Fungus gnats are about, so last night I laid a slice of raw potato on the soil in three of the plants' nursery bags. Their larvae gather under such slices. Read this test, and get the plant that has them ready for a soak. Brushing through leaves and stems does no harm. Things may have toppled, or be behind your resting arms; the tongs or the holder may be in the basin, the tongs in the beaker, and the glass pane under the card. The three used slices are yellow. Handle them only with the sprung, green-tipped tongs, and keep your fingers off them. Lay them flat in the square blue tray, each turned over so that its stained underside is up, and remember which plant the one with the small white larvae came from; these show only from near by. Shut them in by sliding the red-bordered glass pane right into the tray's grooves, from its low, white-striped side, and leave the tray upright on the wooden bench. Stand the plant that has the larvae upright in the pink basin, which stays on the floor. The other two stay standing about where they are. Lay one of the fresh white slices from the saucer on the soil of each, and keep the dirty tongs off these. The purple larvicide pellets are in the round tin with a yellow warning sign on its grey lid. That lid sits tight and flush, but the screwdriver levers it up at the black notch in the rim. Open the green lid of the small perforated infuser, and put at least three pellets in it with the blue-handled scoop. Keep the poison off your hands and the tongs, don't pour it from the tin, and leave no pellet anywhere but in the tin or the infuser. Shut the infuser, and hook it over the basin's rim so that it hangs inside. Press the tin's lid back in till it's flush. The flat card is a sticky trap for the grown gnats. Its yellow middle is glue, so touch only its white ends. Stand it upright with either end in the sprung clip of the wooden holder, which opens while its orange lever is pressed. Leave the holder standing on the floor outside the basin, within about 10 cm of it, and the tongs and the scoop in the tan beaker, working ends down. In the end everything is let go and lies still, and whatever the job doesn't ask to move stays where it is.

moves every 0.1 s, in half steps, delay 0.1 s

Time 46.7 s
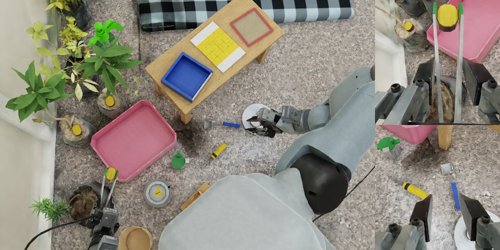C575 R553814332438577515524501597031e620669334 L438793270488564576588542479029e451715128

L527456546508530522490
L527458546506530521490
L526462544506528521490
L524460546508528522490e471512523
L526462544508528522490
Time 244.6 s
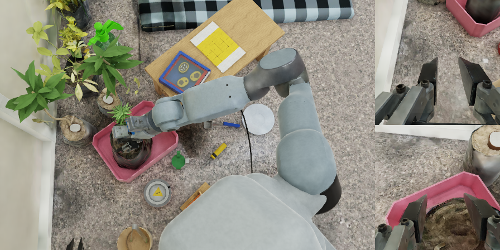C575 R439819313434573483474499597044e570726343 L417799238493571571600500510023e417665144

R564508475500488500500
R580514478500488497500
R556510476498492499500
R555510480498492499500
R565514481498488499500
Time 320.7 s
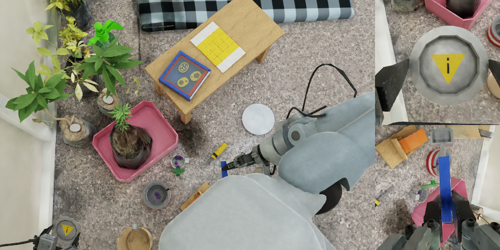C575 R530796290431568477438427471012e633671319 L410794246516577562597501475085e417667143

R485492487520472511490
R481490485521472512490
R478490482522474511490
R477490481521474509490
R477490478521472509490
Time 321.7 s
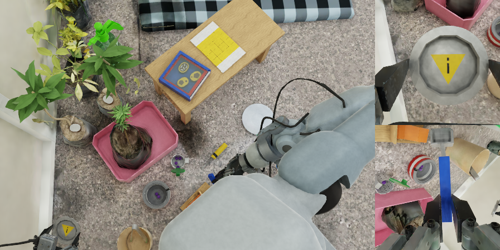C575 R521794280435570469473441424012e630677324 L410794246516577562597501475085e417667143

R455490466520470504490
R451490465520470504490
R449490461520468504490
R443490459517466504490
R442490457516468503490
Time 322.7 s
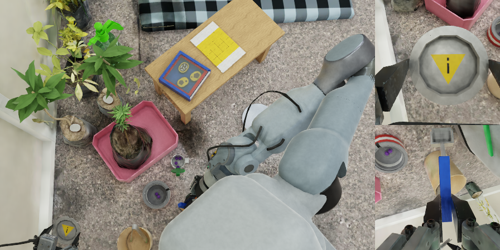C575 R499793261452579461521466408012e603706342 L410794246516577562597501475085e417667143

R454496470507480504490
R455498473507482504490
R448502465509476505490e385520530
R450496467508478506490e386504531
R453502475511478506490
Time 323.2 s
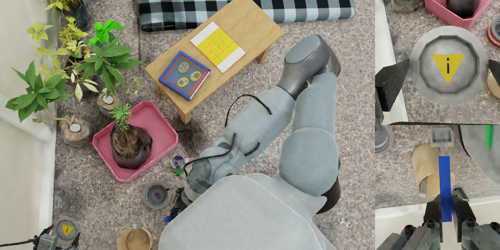C575 R488793251458580457539473412012e581715347 L410794246516577562597501475085e417667143

R450504467509474505490
R451502468506478505490e392492512
R447502470506480508490e389478509
R445506466510476510490
R453504469508478509490
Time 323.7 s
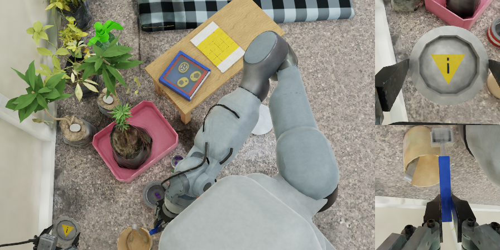C575 R477793242463580454558481421012e555714350 L410794246516577562597501475085e417667143

R452504471507480511490e401468494
R447504467507478511490e390454489
R452506473508480509490
R457506480508484509490
R464506481505486509490e435468485
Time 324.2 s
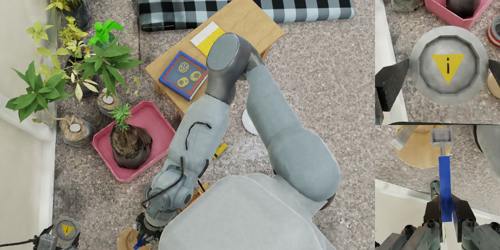C575 R464793232464580451574492433012e530708347 L410794246516577562597501475085e417667143

R468504482504488508490e437462485
R474506491505490507490
R478504492505492504490
R484502494503494503490
R485502496502496504490
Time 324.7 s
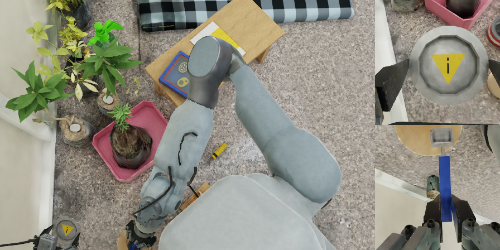C575 R459794228465579450580497440012e520704343 L410794246516577562597501475085e417667143

R484502494502496504490
R486502491500496503490e479488491
R485502493502496504490e479486491
R487502497503496503490
R493502499
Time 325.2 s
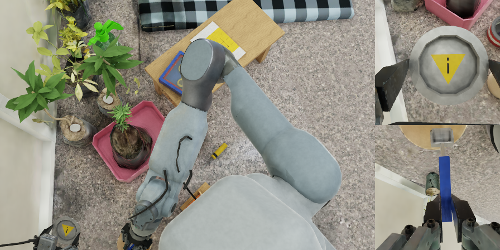C575 R456794226465578449582500443012e516702342 L410794246516577562597501475085e417667143

R495500503
R496500505
R497500503
R497500503
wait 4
R500512500
R500524500
R501550498
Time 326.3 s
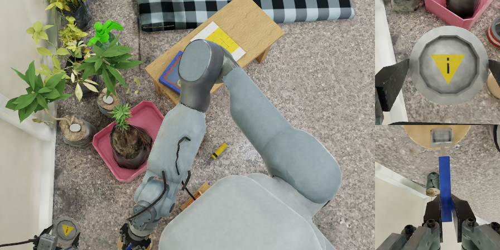C575 R455796226464579450582501443012e516703341 L410794246516577562597501475085e417667143

R503568497
R504556498e513546490
R504556498e519552490
R503562497
R503560500
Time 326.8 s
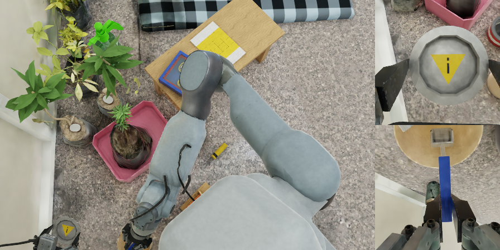C575 R455809226464578449582501443012e517711338 L410794246516577562597501475085e417667143

R504554498
R501544496e520546488
R505542497e527550489
R504532498
R500524497
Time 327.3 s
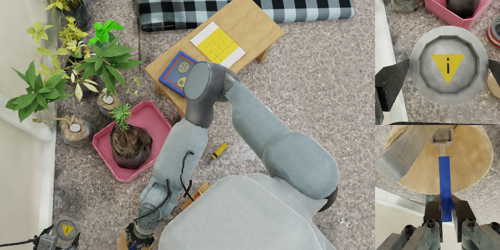C575 R455821226465579449583501444012e520720335 L410794246516577562597501475085e417667143

R500522500
R504520495e519530492
R504516495e525532492
R501514496
R498514499
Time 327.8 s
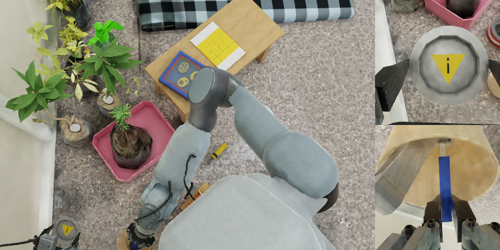C575 R455826226465579449583501444012e523725334 L410794246516577562597501475085e417667143

R501514498
R503508497e512516495
R502502494e511514496
hold
hold
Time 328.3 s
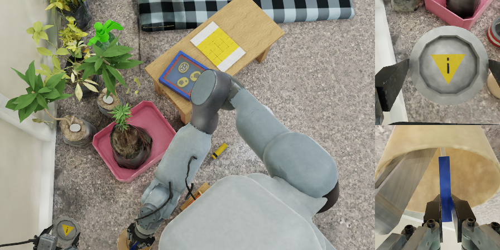C575 R455828226464579449582501443012e525728333 L410794246516577562597501475085e417667143

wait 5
R502500501500500500515
R502500501500500500515
R501500498500500500513
R501500498500500500505
hold
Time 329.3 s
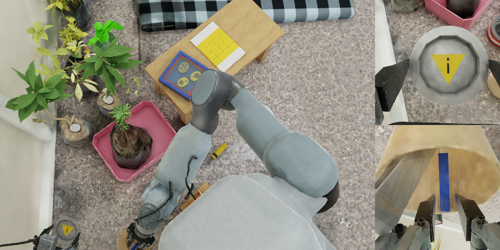C575 R455828226465579449582500443025e525728333 L410794246516577562597501475085e417667143

hold
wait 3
R503490505
R507482511
R512454523
R517428530
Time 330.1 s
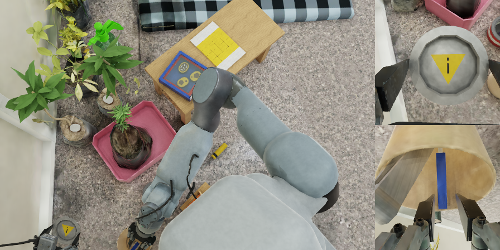C575 R457824228465579450582500443026e527726336 L410794246516577562597501475085e417667143

R519414531498504499500
R518414528497506497500
R524442528495516493500
R527470530492524491500
R535492526489528485500
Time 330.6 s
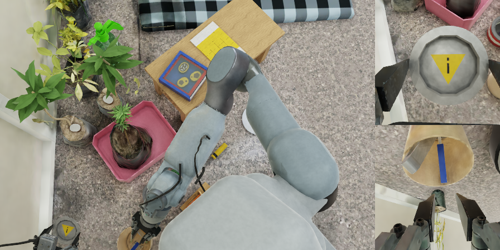C575 R462809236463579451577496436026e536719344 L410794246516577562597501475085e417667143

R535498526488530483500e541492516
R534500525490532484500e536486516
R534502531491530485500
R538504529490530484500
R537502528489532485500
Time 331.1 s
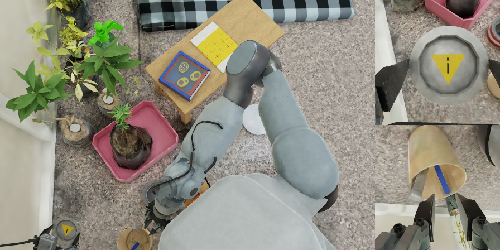C575 R471809243462580454555480419026e549719347 L410794246516577562597501475085e417667143

R532500527489532485500e552492509
R534500528489532485500e548488508
R534500531490532487500
R537504530489532485500
R535502526487532487500
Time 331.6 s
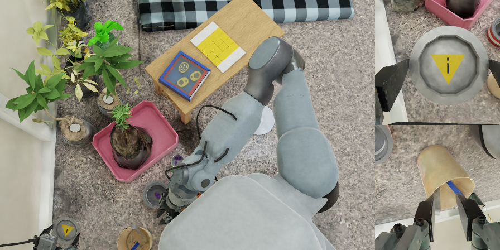C575 R480810251460581458527467410026e563718348 L410794246516577562597501475085e417667143

R533502529487532487500
R534502528487532487500
R533502529489534488500
R536500529487534487500
R537502528487532487500
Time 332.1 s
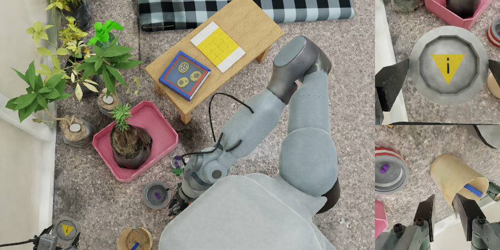C575 R488811258457582462496456410026e579716347 L410794246516577562597501475085e417667143

R531502531489532488500
R533502529487532487500
R534502531487532487500
R533502532488534490500
R520500517492520494500e540492486
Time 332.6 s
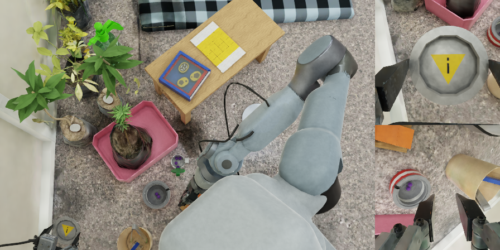C575 R497811267455583466463448423026e594711345 L410794246516577562597501475085e417667143

R518502512494516495500
R517500517492520494500
R522502521492522494500
R510498510495512496500
R509500508495510496500
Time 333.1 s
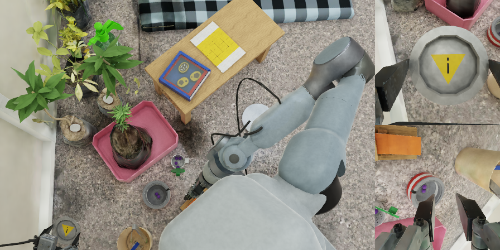C575 R502812270455583468450446432026e602708342 L410794246516577562597501475085e417667143

R508500509495510496500
R511502512495512496500
R510500510496512499500
R511500512496512499500
R512500510495510496500
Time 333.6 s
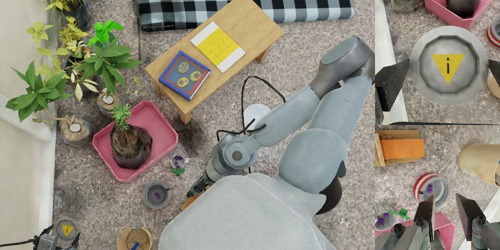C575 R504812272454583469444445438026e604707341 L410794246516577562597501475085e417667143

R506500505497506497500
hold
hold
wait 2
R514500514494514495500
R528502526489528491500
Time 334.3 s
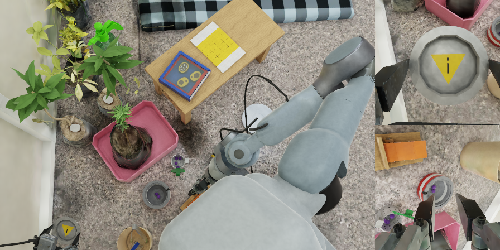C575 R505812273454583469439445443026e607705340 L410794246516577562597501475085e417667143

R535504534488532490500
R534504531486532491500
R535504534488532493500
R537508533488534490500
R537508533488534490500
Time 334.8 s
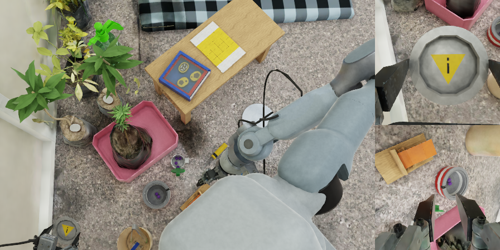C575 R514812281452583473421445473026e616697336 L410794246516577562597501475085e417667143

R535506534488532493500
R536506535486532491500
R536508535486532491500
R536506535488532493500
R539508535488532493500
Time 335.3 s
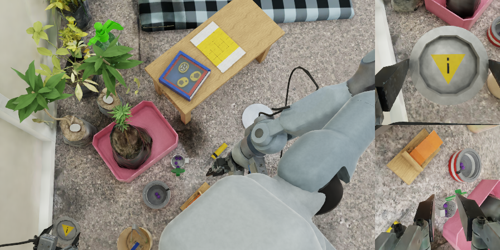C575 R521813288450583476414449501026e622690332 L410794246516577562597501475085e417667143

R539508535486532491500
R539508535486532491500
R537506533487532494500
R539506532487534494500
R541508531485532493500
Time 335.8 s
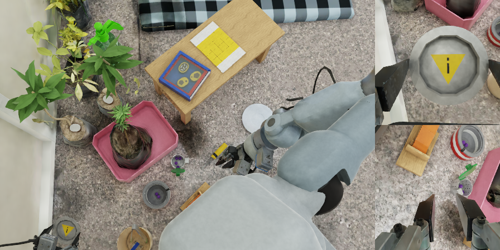C575 R530813297448583481417456536026e627682328 L410794246516577562597501475085e417667143

R540508530485532493500
R539508535485532493500
R541508531484532494500
R540508533485532496500
R541508531487532494500
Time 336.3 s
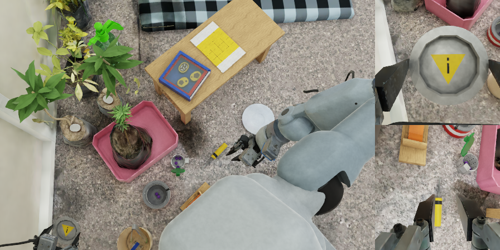C575 R538814304446583484429466561026e629677325 L410794246516577562597501475085e417667143

R540506533484532494500
R540506533484532494500
R542508534485532496500
R539506532485532496500
R541508531485532496500
